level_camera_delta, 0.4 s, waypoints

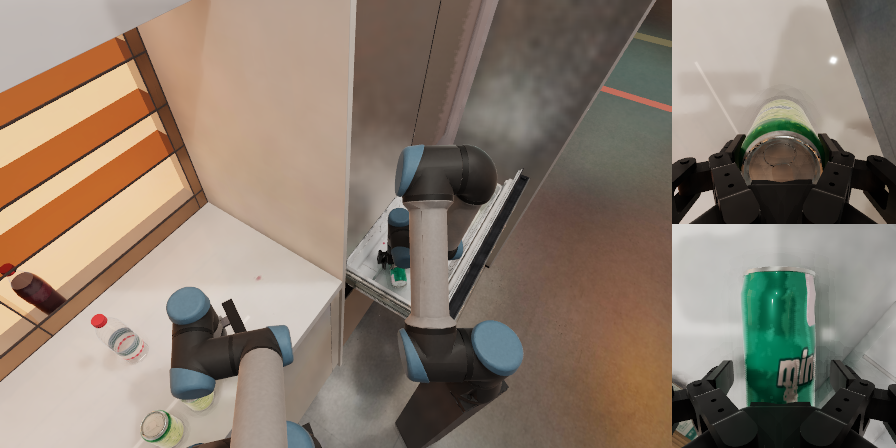R 234 1272 768, 9 100 -5, -100 8 -4, 85. L -286 962 323, 0 100 0, 51 0 -86, 62. Camera 1313, 0 79 61, 100 0 0

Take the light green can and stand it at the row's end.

R502506501500500500446 L500503499500500499522
